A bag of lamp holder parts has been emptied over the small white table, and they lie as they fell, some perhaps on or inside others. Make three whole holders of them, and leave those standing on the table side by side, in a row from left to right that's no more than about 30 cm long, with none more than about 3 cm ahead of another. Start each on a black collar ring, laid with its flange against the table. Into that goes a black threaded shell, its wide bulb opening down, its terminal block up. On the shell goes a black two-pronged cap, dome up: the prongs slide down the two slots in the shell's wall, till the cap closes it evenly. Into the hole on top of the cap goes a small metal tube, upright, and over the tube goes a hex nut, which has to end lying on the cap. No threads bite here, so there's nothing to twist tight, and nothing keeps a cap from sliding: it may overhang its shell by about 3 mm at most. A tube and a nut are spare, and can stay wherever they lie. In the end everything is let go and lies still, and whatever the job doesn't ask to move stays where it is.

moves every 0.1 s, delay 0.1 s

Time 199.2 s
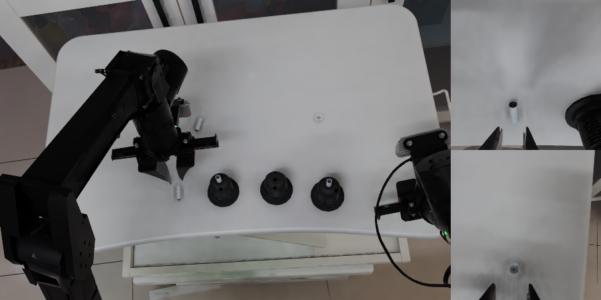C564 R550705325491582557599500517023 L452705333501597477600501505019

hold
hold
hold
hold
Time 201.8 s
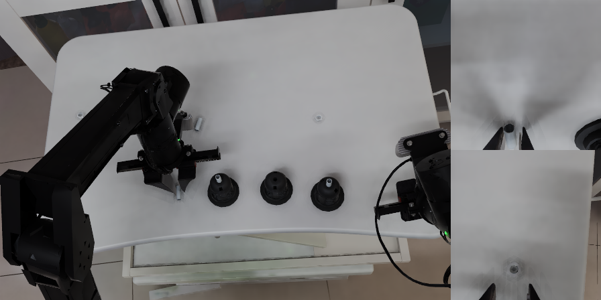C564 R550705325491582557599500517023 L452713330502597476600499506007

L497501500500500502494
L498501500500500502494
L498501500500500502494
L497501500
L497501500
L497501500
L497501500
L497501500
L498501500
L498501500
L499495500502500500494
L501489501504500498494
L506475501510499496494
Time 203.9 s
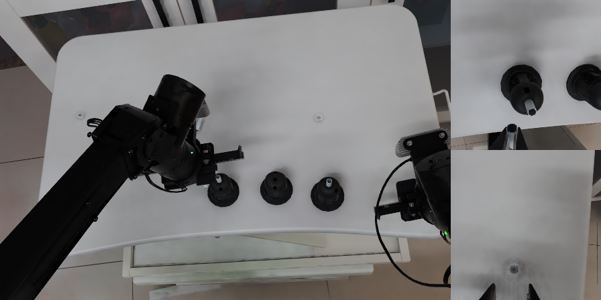C564 R550705325491582557599500517023 L468690328517597519598482503007

L532483502521498490494
L530485503521498490494
L529487504521498490494
L527489504521498490494
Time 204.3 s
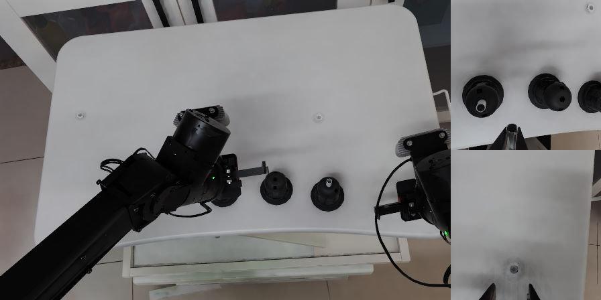C564 R550705325491582557599500517023 L480687326526586544596473497007

L525489504521499490494
L522490504521499489494
L521491504522499489494
L518493504522499488494
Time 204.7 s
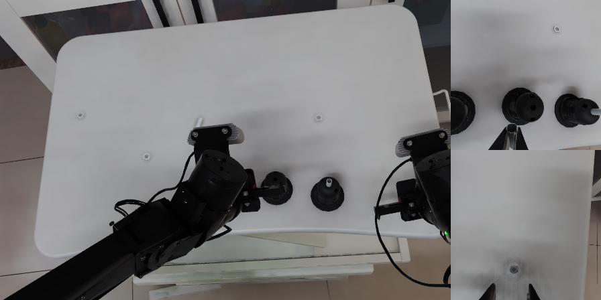C564 R550705325491582557599500517023 L486688325532573560594466491007

L515493504522499488494
L510494503516499491494
L507494502511500494494
L505495501507501496494
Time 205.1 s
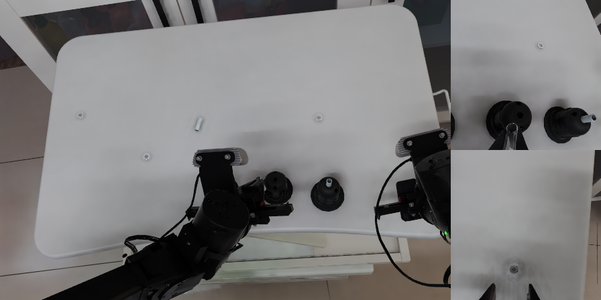C564 R550705325491582557599500517023 L489690324537557574591460485007

L504496500506502497494
L504497500505502497494
L504497500505501497494
L504497500505501497494
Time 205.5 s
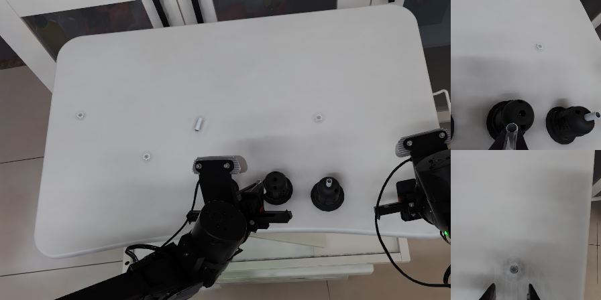C564 R550705325491582557599500517023 L488692323538553576590460483007

L504495501504501497494
L505493501503501497494
L505492501502501497494
L504494501502501498494
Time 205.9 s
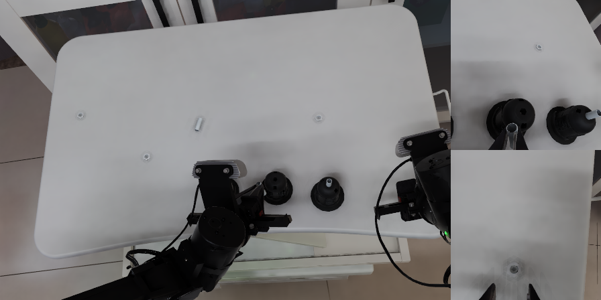C564 R550705325491582557599500517023 L489693323539551577590460482007

L504494502502501498494
L504493502502501498494
L503494501
L503496501
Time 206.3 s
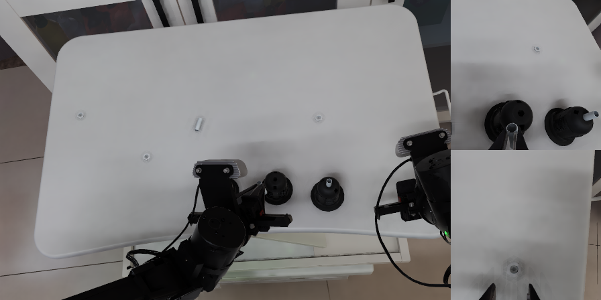C564 R550705325491582557599500517023 L489692323539550577590460481007

L503497501
L502497500
hold
hold
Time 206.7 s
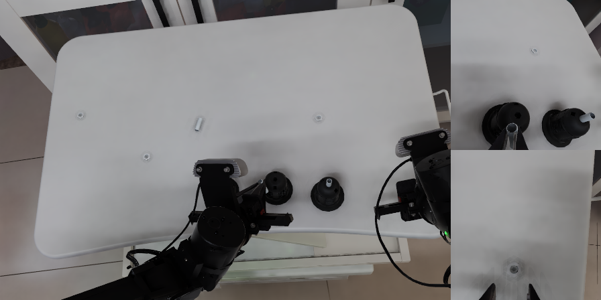C564 R550705325491582557599500517023 L489692323540549577589459480007

hold
L502498502502500498494
L503496504504500497494
L504496505505500497494
L503499506505500497494
L503501507506499497494
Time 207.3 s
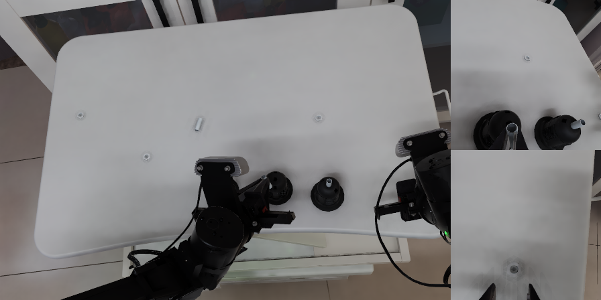C564 R550705325491582557599500517023 L491690325543543580587456477007

L502501505505499497494
L501500506506499497494
L501500507508499496494
L500501505506499497494
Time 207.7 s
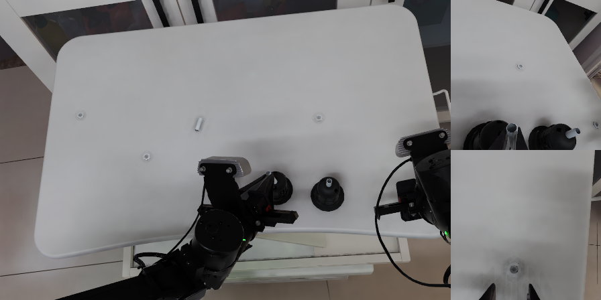C564 R550705325491582557599500517023 L493690327545535582585454474007

L500499506507499497494
L500500507508498496494
L500504505507498497494
L499505504506499497494
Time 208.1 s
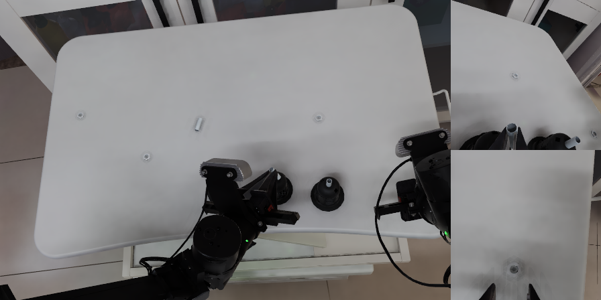C564 R550705325491582557599500517023 L494691328546528584583453471007

L498506503505499498494
L498505501503499499494
L498505500
L497507500499499501494
